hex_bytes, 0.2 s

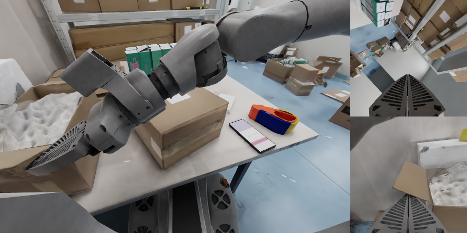R -234 210 130, -83 41 -37, -36 11 93, 0. L -77 -188 654, 58 5 81, -58 -67 46, 0. Base. Camera 1162, -1 63 78, 100 2 0

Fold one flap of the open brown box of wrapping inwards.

95482875B7B17F7772FFF800800800800800800FFF800800800
